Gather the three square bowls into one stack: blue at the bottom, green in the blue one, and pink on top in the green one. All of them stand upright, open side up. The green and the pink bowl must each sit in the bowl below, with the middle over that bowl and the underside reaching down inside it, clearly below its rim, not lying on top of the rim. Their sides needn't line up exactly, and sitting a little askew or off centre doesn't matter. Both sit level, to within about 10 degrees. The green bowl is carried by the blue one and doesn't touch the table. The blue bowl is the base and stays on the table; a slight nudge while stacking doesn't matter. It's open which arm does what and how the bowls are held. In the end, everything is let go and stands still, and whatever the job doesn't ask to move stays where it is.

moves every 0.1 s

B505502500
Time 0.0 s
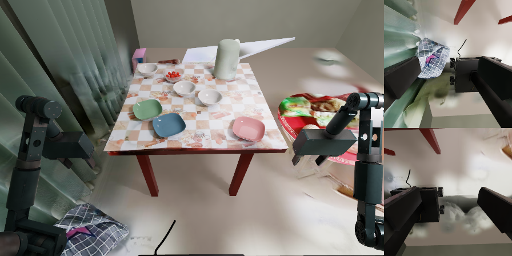C547 R605650346501600501600499499080e614633282 L396651341503600500600497501080e390635278 E500547

R504500500 L502498501 B509504500
R504499500 L502498500 B513507500
R502499499 B516508500
R502500499 B517509500
R503500500 B517509500
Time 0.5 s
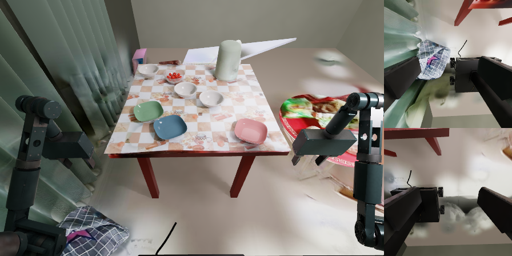C547 R606647345501600501600499498080e614630281 L396648341503600500600497500080e390632278 E500547

B517509500
B517509500
B517509500
B513507500
B508504500
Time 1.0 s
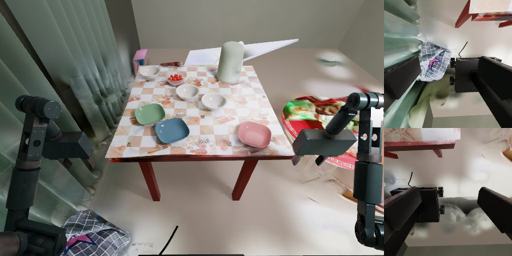C547 R603646345501600501600499498080e611629280 L393647341503600500600497500080e387631277 E500547

hold
hold
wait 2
L504497510501498497495
L507494520502496493495
L512491532502493489489
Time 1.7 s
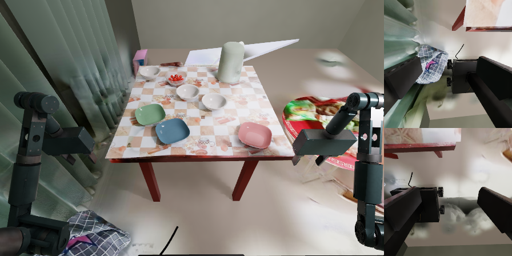C547 R606646341501600501600499496080e613629277 L398645347510599502599490502073e391629281 E500547

L516490541503491486490
L518490547504491485486
L519492551503491484488
L519494552503491484485
L519495551503491485488
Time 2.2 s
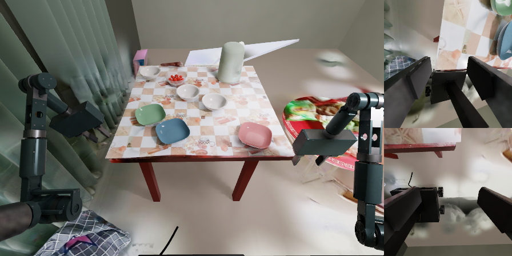C547 R606646341501600501600499496080e613629277 L408642371535593511592463516049e397621293 E500547

L519498551503491485486
L519500551503491485488
L518504550503491486489e495483515
L518508549503492486492e492482515
L515513543502494489495
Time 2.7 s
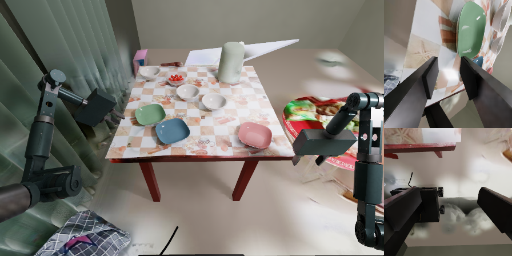C547 R606646341501600501600499496080e613629277 L420645401558577526572436528028e398611302 E500547

L513514538501495491500
L510512527500496494500
L506510518500497496500
L503504509
hold
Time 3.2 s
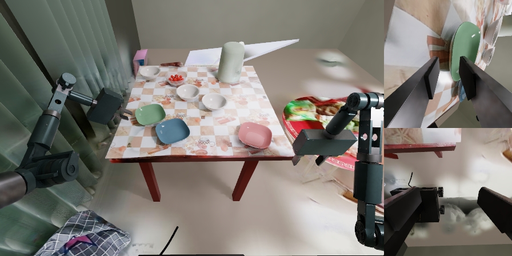C547 R606646341501600501600499496080e613629277 L424650413563571530564430532027e397603307 E500547

hold
hold
L508503503500503500500
L515506506501505500500
L516509506500503500495
L516511506500502501495
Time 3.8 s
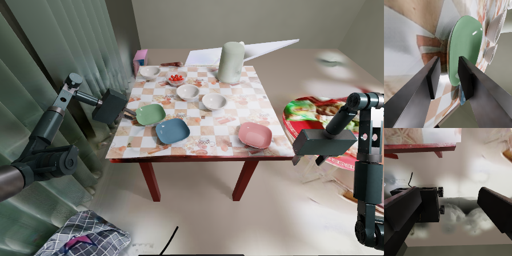C547 R606646341501600501600499496080e613629277 L429653415564572527566430528023e397599310 E500547

L514510505
L511510504
L505506502500500500477
L501500500500500500477
hold
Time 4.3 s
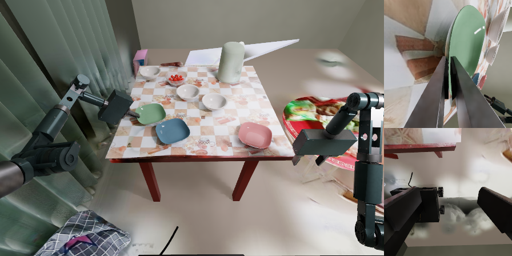C547 R606646341501600501600499496080e613629277 L433656417564571528566430527002e398597312 E500547

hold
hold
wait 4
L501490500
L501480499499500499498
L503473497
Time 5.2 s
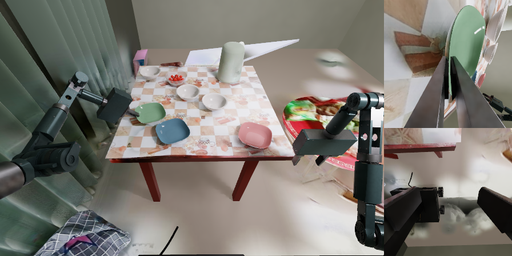C547 R606646341501600501600499496080e613629277 L433651416565572527566430528001e399598311 E500547

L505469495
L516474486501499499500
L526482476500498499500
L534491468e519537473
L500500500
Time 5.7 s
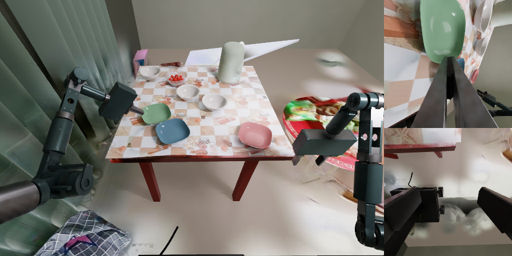C547 R606646341501600501600499496080e613629277 L443641407565571527564429529000e407609303 E500547

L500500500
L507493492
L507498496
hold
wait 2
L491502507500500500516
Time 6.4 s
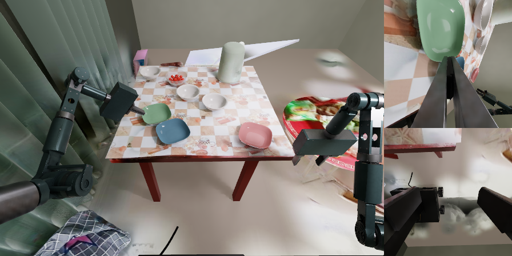C547 R606646341501600501600499496080e613629277 L443640406565571527565429529005e405608304 E500547

L483504513500501500516
L477511516500502500515
L474518518500502501510
L479517514500502501500
L486514510e483483509
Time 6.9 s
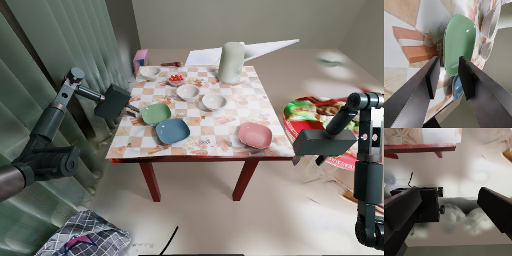C547 R606646341501600501600499496080e613629277 L433648414566571525566430527025e397599310 E500547

L493507505e489492504
L496501500
L499500500
hold
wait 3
L507506503501501500500
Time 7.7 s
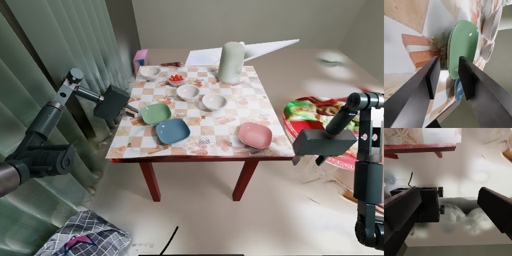C547 R606646341501600501600499496080e613629277 L431649415566571526566430526025e394596312 E500547

L514512505501502500500
L516514505500502500496
L515514506
L513512505
L511510503
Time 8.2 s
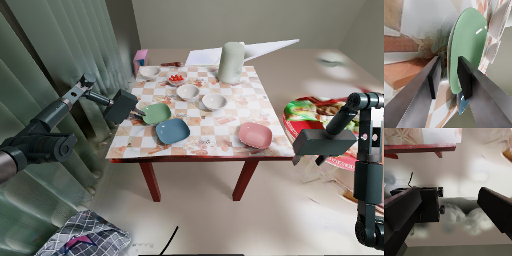C547 R606646341501600501600499496080e613629277 L438656418566571525566429525022e396588316 E500547

L506504501500501501478
L501499500499501501478e498487505
L501498501e497493503
hold
hold
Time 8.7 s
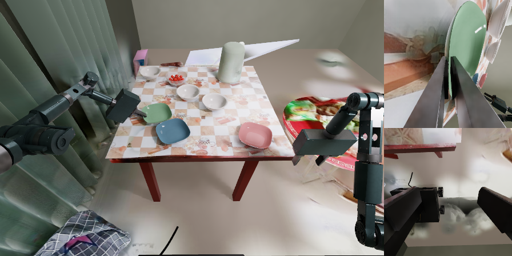C547 R606646341501600501600499496080e613629277 L441656419566571524567430524002e396581319 E500547

hold
hold
hold
hold
hold
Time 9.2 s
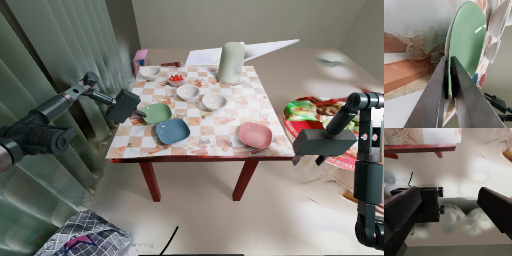C547 R606646341501600501600499496080e613629277 L441656419566571524567430524002e396581319 E500547

L500491499
L500481498500500499498
L501473498e502543483
L503471495
L510475485500498500498
